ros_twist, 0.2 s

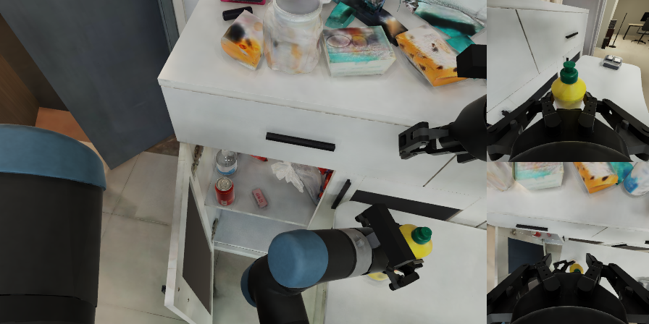R 470 -216 668, 37 4 -93, 13 -99 0, 74. L 405 -255 466, 40 -77 -50, -89 -47 0, 58. Camera 153 3 1044, 54 12 -84, 22 -98 0

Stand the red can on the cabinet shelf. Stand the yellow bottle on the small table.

right_twist: {linear: {x: 0.000, y: 0.000, z: 0.000}, angular: {x: 0.00, y: 0.00, z: 0.00}}
right_gripper: {position: 0.075}
left_twist: {linear: {x: 0.000, y: 0.002, z: -0.005}, angular: {x: 0.00, y: 0.00, z: 0.00}}
left_gripper: {position: 0.018}
